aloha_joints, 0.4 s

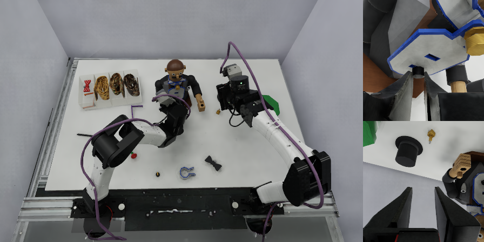R joints 20 79 64 -22 10 -4, 381 -200 188, 79 10 -60, -25 95 -17, 37. L joints -48 118 61 45 -53 -47, 437 6 103, 99 10 -13, 16 -79 59, 15. Camera -170 17 962, 50 -3 -87, -2 -100 3
[-0.833, 2.065, 1.071, 0.786, -0.919, -0.813, 0.17, 0.351, 1.385, 1.118, -0.384, 0.180, -0.068, 0.41]

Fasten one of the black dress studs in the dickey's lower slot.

[-0.853, 2.071, 1.168, 0.618, -0.977, -0.582, 0.00, 0.351, 1.385, 1.118, -0.384, 0.180, -0.068, 0.41]
